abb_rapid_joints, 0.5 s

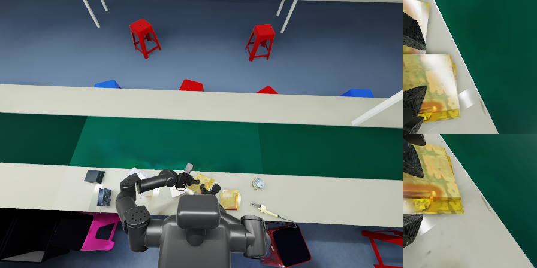R joints 2 -24 64 -97 -73 -22 -58, 280 -55 45, 55 0 -84, -49 -81 -32, 57. L joints -44 40 -89 -95 90 26 29, 339 41 52, 24 -38 -89, -46 -86 23, 56. Camera 70 -18 1469, 43 2 -90, 4 -100 0
T_ROB_R: MoveAbsJ [1.9,-24.2,64.3,-96.5,-73.3,-22.3,-57.6], vmax, fine, tool0;
T_ROB_R: g_MoveTo 57.2;
T_ROB_L: MoveAbsJ [-44.1,40.1,-89.5,-94.5,89.7,26.2,28.5], vmax, fine, tool0;
T_ROB_L: g_MoveTo 56.0;

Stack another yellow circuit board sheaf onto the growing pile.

T_ROB_R: MoveAbsJ [2.4,-22.4,64.3,-90.9,-73.7,-23.6,-53.6], vmax, fine, tool0;
T_ROB_R: g_MoveTo 47.1;
T_ROB_L: MoveAbsJ [-42.3,38.6,-90.6,-90.4,87.0,23.9,26.6], vmax, fine, tool0;
T_ROB_L: g_MoveTo 47.1;
